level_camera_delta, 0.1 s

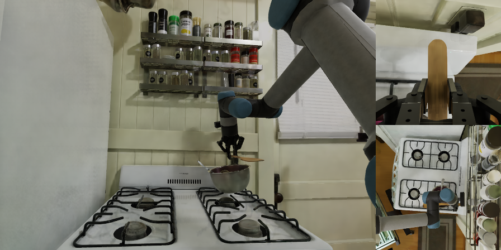R 212 62 933, 17 93 33, 97 -22 13, 20. Camera 229, 0 -8 100, 100 -2 0

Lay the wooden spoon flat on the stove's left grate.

R497498500500500500480
